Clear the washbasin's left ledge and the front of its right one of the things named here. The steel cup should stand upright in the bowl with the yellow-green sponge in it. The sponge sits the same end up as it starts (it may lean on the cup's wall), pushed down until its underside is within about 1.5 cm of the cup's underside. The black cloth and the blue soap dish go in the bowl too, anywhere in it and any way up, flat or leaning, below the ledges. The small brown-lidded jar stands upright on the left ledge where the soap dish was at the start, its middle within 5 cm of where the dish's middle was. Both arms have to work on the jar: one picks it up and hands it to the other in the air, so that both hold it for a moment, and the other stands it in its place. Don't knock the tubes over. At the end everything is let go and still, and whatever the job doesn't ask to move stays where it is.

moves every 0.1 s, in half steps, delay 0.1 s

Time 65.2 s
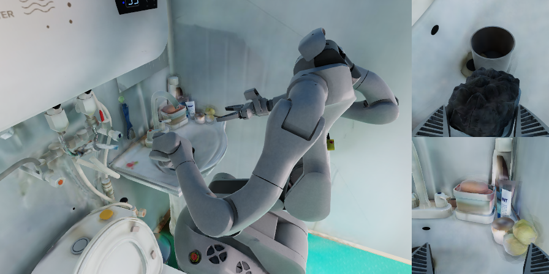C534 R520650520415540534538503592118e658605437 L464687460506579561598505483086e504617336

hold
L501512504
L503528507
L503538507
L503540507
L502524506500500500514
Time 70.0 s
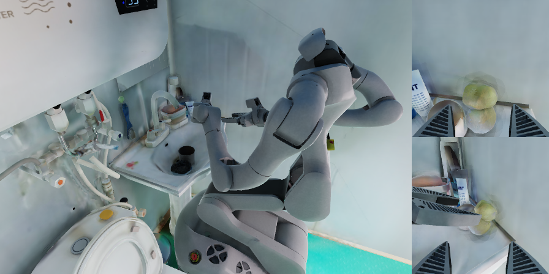C534 R529658523433540563570506571073e658601433 L502659540515548587597510478073e510633386

L506508558498500501500
L505506554496500501500
L504502548
L502498527500502500462
L502498510500502500462
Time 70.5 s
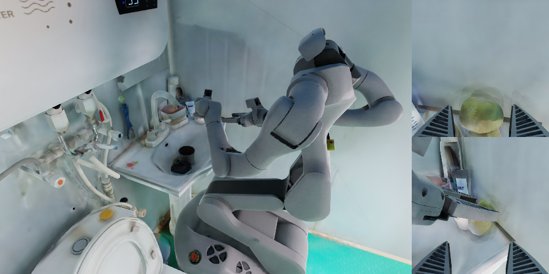C534 R529658523433540563570506571073e658601433 L503662552514550585597510478064e510629397

L501498502500500500480
L504498500502500499491
L504498500502500499491
L502498499500500500491
hold
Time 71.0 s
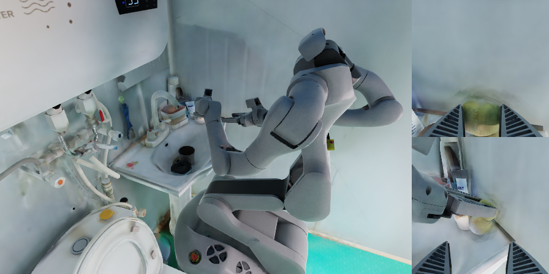C534 R529658523433540563570506571073e658601433 L503662553515550585597510478046e510629398

hold
hold
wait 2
L497488482
L495478465
L481486430
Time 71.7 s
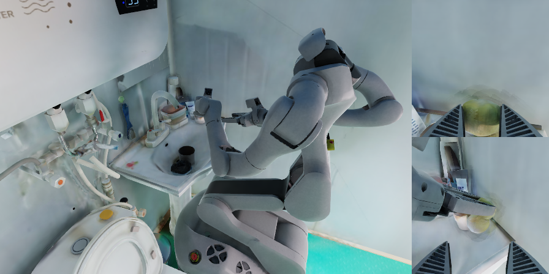C534 R529658523433540563570506571073e658601433 L503659551514550586597510478046e510629395

L469500402
L453522389503496497490
L446538388505492496490
L445548391504490494490
L448548392504490494490
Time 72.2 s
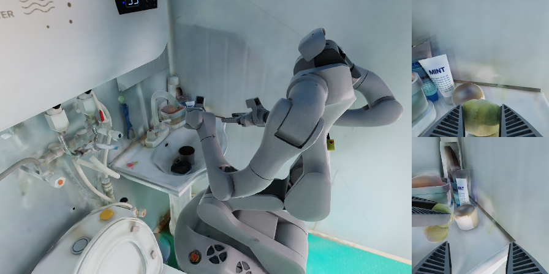C534 R529658523433540563570506571073e658601433 L491660528511547588598510483046e511635374

L447548394505490496490
L449550393505490496490
L455546404504492494490
L463542414504494494490
L471532434502496495490
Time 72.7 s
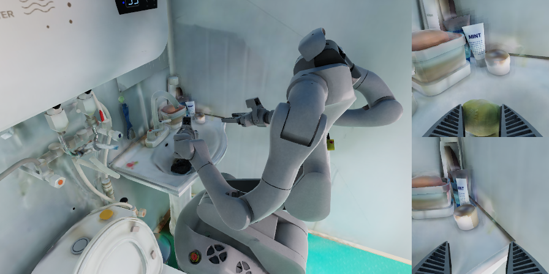C534 R529658523433540563570506571073e658601433 L475669503504542591599508492046e519637353

L480528450503496497490
L492514475
L503510490
L506502498
L504502499
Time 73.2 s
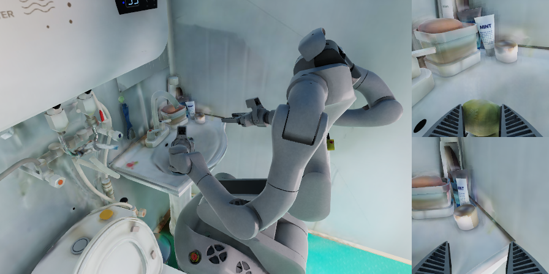C534 R529658523433540563570506571073e658601433 L471673495502540592600507495046e523637346

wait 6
L500516500
L500534500
L503548501
L501552502
L499546503
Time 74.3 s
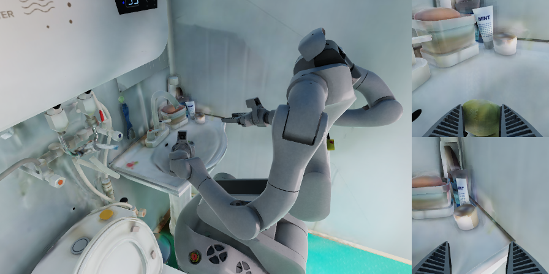C534 R529658523433540563570506571073e658601433 L472679494503540592600506494046e523637347

L499540503
L499522503500500500524
L499510503498500501524
L499500503498500501517
hold
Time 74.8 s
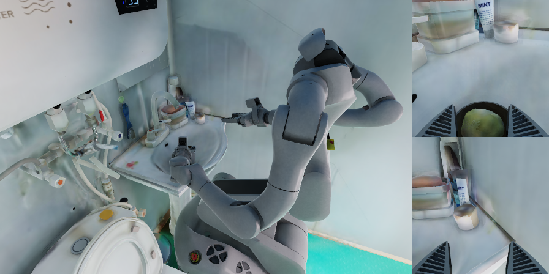C534 R529658523433540563570506571073e658601433 L472686494503540592600506494066e524638348

hold
hold
hold
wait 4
R478506511501504497500 L500482494
R455514522501508493500 L500464485
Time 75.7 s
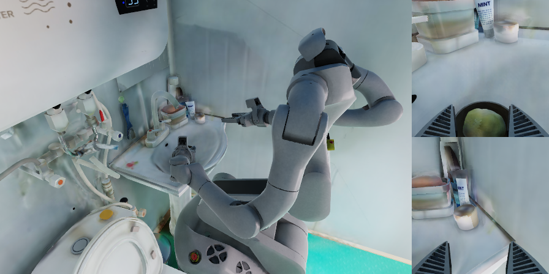C534 R528658524434540563571505570073e655604433 L472685495503541591600506494067e524638347

R417522535503512490500 L502442462510506503513
R394526547502514488500 L508430445514512503513
R423510533500508496500e408598528 L508460460510508503508e508488467
R464494512e474548538 L507492484e504496488
R458506519503504497500 L507480475507508501500
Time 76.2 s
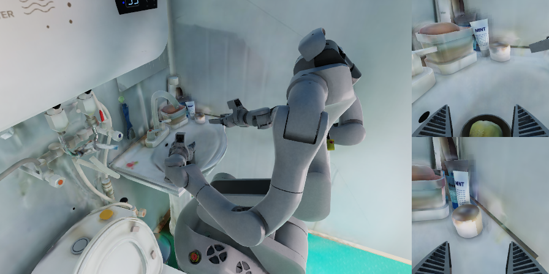C534 R512663531443545569577500564073e635626434 L471673487506534594599509490079e525635341

R464510517502504495500e450544525 L504480477507506501500e502492484
R476498510e477530529 L501496487e503498492
R494498500e503516529 L503504497e502500499
R464512517502506495500 L502478478507506501500
R464512519502506495500e445532518 L502478478507506501500e501494487
